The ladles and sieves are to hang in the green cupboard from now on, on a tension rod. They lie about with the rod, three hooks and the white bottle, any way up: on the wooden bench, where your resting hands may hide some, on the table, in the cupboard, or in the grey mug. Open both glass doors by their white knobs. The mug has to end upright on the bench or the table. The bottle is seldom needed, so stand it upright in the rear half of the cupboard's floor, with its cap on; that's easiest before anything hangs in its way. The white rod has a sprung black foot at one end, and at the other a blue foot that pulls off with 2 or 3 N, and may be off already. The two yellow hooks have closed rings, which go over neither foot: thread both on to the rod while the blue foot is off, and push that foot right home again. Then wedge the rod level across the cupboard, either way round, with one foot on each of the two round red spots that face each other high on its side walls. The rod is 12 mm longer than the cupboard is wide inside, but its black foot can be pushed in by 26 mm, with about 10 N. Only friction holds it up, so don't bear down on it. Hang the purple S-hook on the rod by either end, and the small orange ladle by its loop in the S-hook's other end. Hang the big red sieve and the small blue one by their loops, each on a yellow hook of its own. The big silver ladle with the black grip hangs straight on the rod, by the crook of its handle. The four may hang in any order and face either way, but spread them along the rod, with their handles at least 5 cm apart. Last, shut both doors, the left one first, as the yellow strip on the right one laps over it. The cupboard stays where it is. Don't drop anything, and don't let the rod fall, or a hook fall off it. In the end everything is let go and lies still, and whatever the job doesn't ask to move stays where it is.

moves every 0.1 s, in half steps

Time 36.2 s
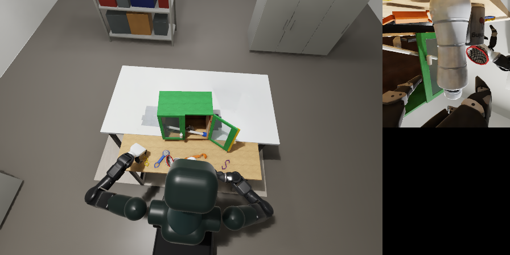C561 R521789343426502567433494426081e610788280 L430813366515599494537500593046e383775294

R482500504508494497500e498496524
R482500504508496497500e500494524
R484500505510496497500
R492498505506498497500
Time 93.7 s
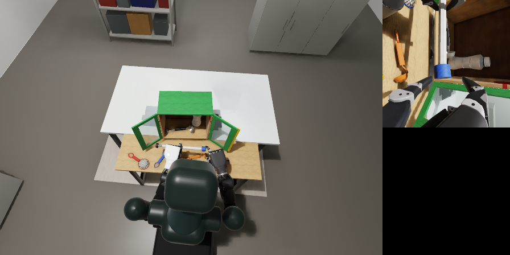C561 R533770361459549577500416554046e570809276 L494777371544555571501421561014e456811281

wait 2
R496506504502502498500
R493512509502504496500
R495508509
R493504507
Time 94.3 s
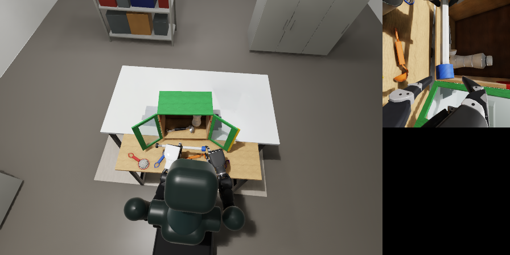C561 R532772362462550578500416554046e568809276 L494777371544555571501421561014e456811281

R495504510e478504500
R493506511502502498500e478504500
R495504509
R495504509
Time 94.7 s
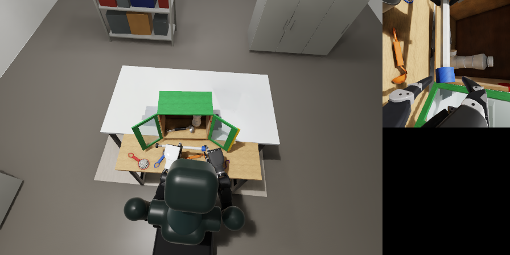C561 R531773364462550578500416554046e566810276 L494777371544555571501421561014e456811281

R497504510
R497502508500500500460
R498498504502500500460
R500496502502500500476
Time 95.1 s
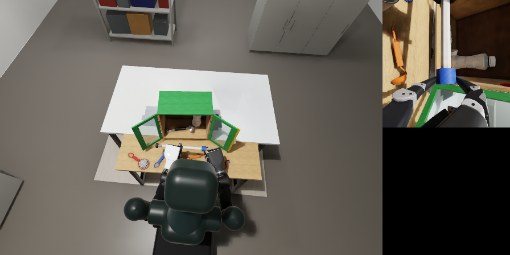C561 R531774365463550578500416555028e565810276 L494777371544555571500421561014e456811281

R500498500502500500476
R500496500502502498476
hold
hold
